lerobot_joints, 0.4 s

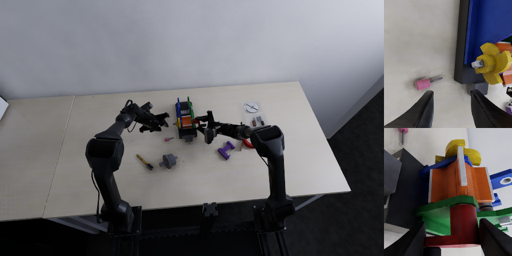R joints 17 132 -67 -57 -50 -39, 451 -17 72, 48 81 -33, 49 7 87, 51. L joints -6 113 -75 -38 48 4, 412 160 109, 22 -47 -85, 19 -84 51, 37. Camera -173 20 1005, 54 0 -84, -2 -100 -1
{"right_j1.pos": 16.6, "right_j2.pos": 131.7, "right_j3.pos": -66.8, "right_j4.pos": -57.3, "right_j5.pos": -50.2, "right_j6.pos": -38.8, "right_grip.pos": 51, "left_j1.pos": -5.8, "left_j2.pos": 112.6, "left_j3.pos": -75.0, "left_j4.pos": -38.1, "left_j5.pos": 48.1, "left_j6.pos": 3.5, "left_grip.pos": 37}

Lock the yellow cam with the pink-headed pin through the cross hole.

{"right_j1.pos": 16.6, "right_j2.pos": 131.7, "right_j3.pos": -66.8, "right_j4.pos": -57.3, "right_j5.pos": -50.2, "right_j6.pos": -38.8, "right_grip.pos": 10, "left_j1.pos": -4.5, "left_j2.pos": 112.8, "left_j3.pos": -71.9, "left_j4.pos": -37.7, "left_j5.pos": 47.9, "left_j6.pos": 49.7, "left_grip.pos": 38}
